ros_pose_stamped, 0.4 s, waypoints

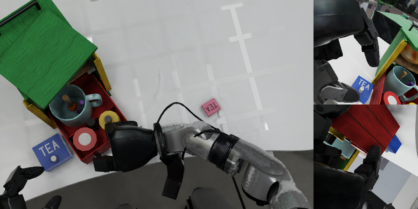R 260 109 65, 34 38 -86, -37 89 25, 69, tips -12 46 131, -11 126 129, -47 46 60. L 200 233 180, 46 -49 -74, -88 -31 -35, 47, tips -1 -55 129, -1 -111 136, -43 -44 60. Camera 124 45 951, 23 -5 -97, -20 -98 0
right_pose: {position: {x: 0.2602, y: 0.1091, z: 0.0653}, orientation: {x: -0.158, y: 0.951, z: 0.167, w: 0.209}}
right_gripper: {position: 0.0687}
right_thumb: {thumb_x: -0.0121, thumb_y: 0.0463, thumb_z: 0.1311}
right_index: {index_x: -0.0109, index_y: 0.1264, index_z: 0.1294}
right_middle: {middle_x: -0.0466, middle_y: 0.0456, middle_z: 0.0605}
left_pose: {position: {x: 0.2003, y: 0.2328, z: 0.1805}, orientation: {x: 0.727, y: -0.585, z: 0.357, w: 0.047}}
left_gripper: {position: 0.0472}
left_thumb: {thumb_x: -0.0006, thumb_y: -0.0554, thumb_z: 0.1292}
left_index: {index_x: -0.0008, index_y: -0.1108, index_z: 0.1358}
left_middle: {middle_x: -0.0431, middle_y: -0.0436, middle_z: 0.0597}

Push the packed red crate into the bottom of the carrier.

right_pose: {position: {x: 0.2345, y: 0.0838, z: 0.0753}, orientation: {x: -0.159, y: 0.950, z: 0.169, w: 0.208}}
right_gripper: {position: 0.0742}
right_thumb: {thumb_x: -0.0119, thumb_y: 0.0474, thumb_z: 0.1312}
right_index: {index_x: -0.0109, index_y: 0.1262, index_z: 0.1294}
right_middle: {middle_x: -0.0465, middle_y: 0.0456, middle_z: 0.0604}
left_pose: {position: {x: 0.2137, y: 0.1993, z: 0.1605}, orientation: {x: 0.667, y: -0.701, z: 0.251, w: 0.012}}
left_gripper: {position: 0.0629}
left_thumb: {thumb_x: -0.0013, thumb_y: -0.0524, thumb_z: 0.1294}
left_index: {index_x: -0.0016, index_y: -0.1138, index_z: 0.1361}
